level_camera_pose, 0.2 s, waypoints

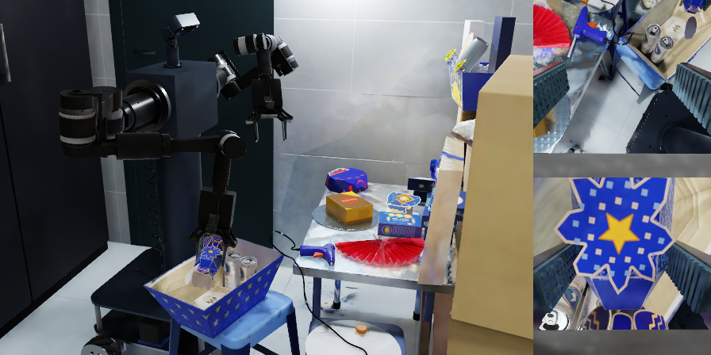R -158 766 1415, -13 99 -10, -98 -12 16, 65. L 14 512 1752, 9 84 -54, -99 -1 -17, 83. Camera 822, 0 34 94, 100 0 0
R460692604487599490402488516065 L504628688509584446401499483083

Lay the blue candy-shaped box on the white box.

R461695604488599488402490516064 L504628688509584446401499483084
